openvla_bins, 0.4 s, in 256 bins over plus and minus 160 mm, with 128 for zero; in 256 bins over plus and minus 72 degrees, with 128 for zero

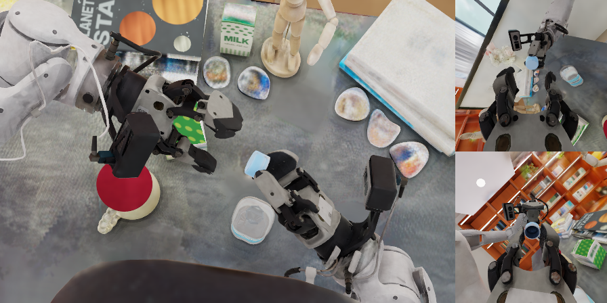R 45 21 752, -68 -67 -29, 17 -54 83, 31. L -7 -9 745, 89 45 12, -43 71 55, 58. Camera 1022, 0 -21 -98

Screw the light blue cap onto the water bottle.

127 128 128 128 128 128 38 137 134 129 128 128 128 120
